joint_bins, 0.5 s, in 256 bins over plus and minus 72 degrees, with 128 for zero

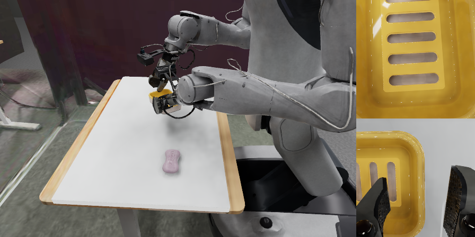R joints -81 -75 63 -111 -75 -2 74, 377 -73 132, 39 31 -87, 57 -82 -3, 42. L joints 95 -80 -64 -103 91 -31 -32, 323 -4 104, 42 -65 -63, -85 -53 -2, 105. Camera 247 705 544, 5 -81 -58, -100 -6 0

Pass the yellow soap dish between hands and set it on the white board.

129 131 125 132 130 130 123 78 128 128 128 128 128 128 128 160
